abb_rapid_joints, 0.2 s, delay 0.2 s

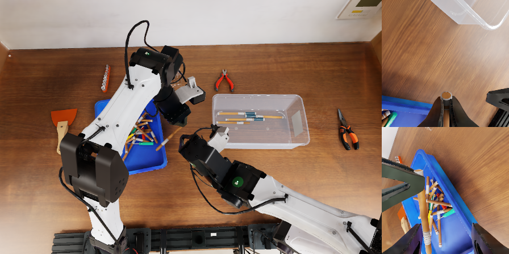R joints 54 78 45 -8 17 88, 268 28 158, 66 40 -64, -37 -56 -74, 43. L joints -24 117 110 -85 22 32, 330 43 162, -21 -33 -92, -77 -52 36, 7. Camera 67 30 794, 37 -2 -93, -3 -100 1
T_ROB_R: MoveAbsJ [54.0,78.1,44.9,-8.1,17.4,87.8], vmax, fine, tool0;
T_ROB_R: g_MoveTo 43.0;
T_ROB_L: MoveAbsJ [-23.6,116.9,110.0,-84.7,22.0,32.2], vmax, fine, tool0;
T_ROB_L: g_MoveTo 6.6;

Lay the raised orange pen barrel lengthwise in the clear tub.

T_ROB_R: MoveAbsJ [55.4,80.6,42.7,3.0,19.5,82.3], vmax, fine, tool0;
T_ROB_R: g_MoveTo 44.1;
T_ROB_L: MoveAbsJ [-24.5,117.1,111.3,-85.1,22.1,29.8], vmax, fine, tool0;
T_ROB_L: g_MoveTo 0.0;
